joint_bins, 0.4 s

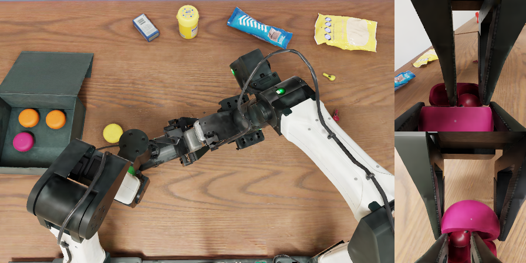R joints 28 95 76 -55 -21 -83, 292 -27 155, 6 43 -90, 91 35 23, 18. L joints -23 111 23 85 45 14, 298 -10 138, 36 -93 -2, -91 -35 -23, 49. Camera 31 31 906, 33 -1 -94, -1 -100 1

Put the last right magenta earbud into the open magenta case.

115 122 139 121 106 116 65 128 128 128 128 128 128 107
